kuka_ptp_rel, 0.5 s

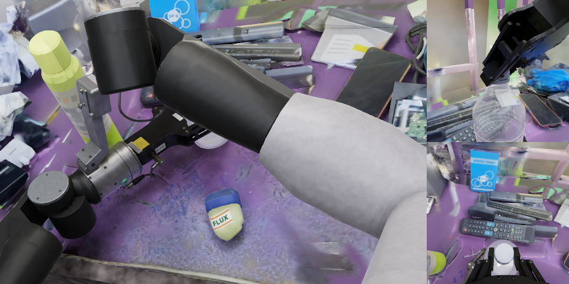R joints 54 15 -63 -92 102 38 -80, 545 12 192, 68 6 -73, 15 -99 6, 28. L joints -6 5 17 -73 -10 -4 -27, 541 5 78, 75 -65 -12, -64 -76 11, 61. Camera 6 -207 731, 56 22 -79, 12 -97 -19

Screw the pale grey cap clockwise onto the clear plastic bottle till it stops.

R: PTP_REL {A1 0.46, A2 0.21, A3 -0.68, A4 0.10, A5 0.40, A6 -0.47, A7 0.13}
R: GRIP(0.0)
L: PTP_REL {A1 -0.05, A2 0.00, A3 0.00, A4 0.04, A5 0.01, A6 0.05, A7 0.00}
L: GRIP(25.2)
